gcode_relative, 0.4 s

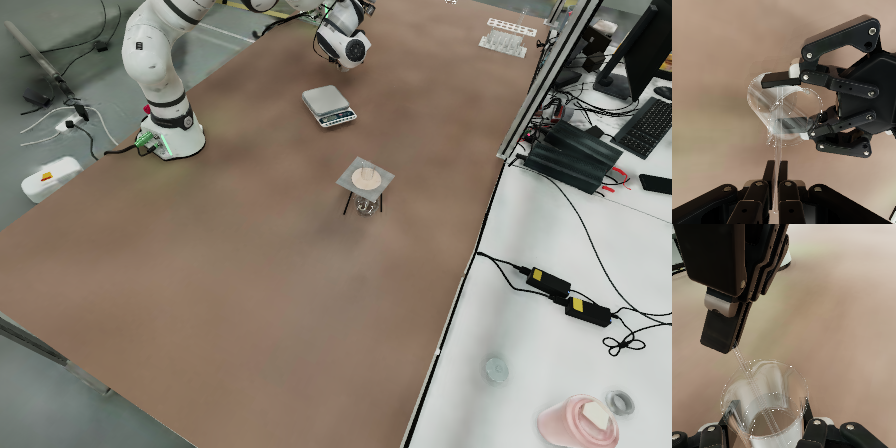R 257 171 36, -42 69 -59, 86 52 0, 53. L 214 187 97, -15 -54 -83, 32 -82 47, 6. Camera 854 -1153 880, -23 54 -81, 89 46 6

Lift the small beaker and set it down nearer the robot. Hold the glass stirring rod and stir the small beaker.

T1 G91 G1 X1.4 Y0.8 Z0.0 A0.0 B0.0 C0.0 S13.0
T2 G91 G1 X2.1 Y1.8 Z10.7 A1.4 B8.4 C1.7 S0.4
